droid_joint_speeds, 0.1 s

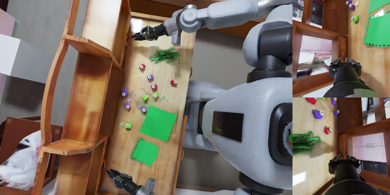R joints -109 44 42 117 -41 -2 -16, 415 -361 64, 84 15 -52, 53 -4 85, 25. L joints 102 -32 -31 -114 33 8 12, 465 310 62, 81 -26 -52, -53 3 -85, 25. Camera 321 -28 992, 0 -4 -100, -99 -11 0

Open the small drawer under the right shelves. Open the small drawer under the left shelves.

[0.36, 0.00, -0.29, -0.21, -0.05, -0.03, -0.01, 0.76, -0.47, -0.11, 0.35, 0.21, 0.09, 0.00, 0.09, 0.76]
